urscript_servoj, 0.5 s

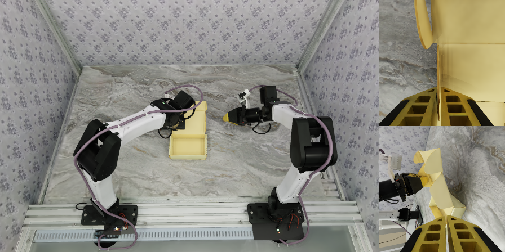R joints 2 100 58 -24 -64 5, 344 -140 121, 14 91 -40, 30 -42 -85, 0. L joints -43 104 76 -43 -19 -37, 343 78 94, 46 3 -89, 0 -100 -4, 1. Camera -186 15 942, 52 -1 -86, -1 -100 0
servoj([0.0426, 1.7521, 1.0210, -0.4209, -1.1246, 0.0854]) # right
rq_move(255) # right
servoj([-0.7460, 1.8078, 1.3317, -0.7420, -0.3245, -0.6471]) # left
rq_move(252) # left

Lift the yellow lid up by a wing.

servoj([-0.9140, 1.6407, 0.8661, -0.0902, -0.7201, -0.6362]) # left
rq_move(255) # left
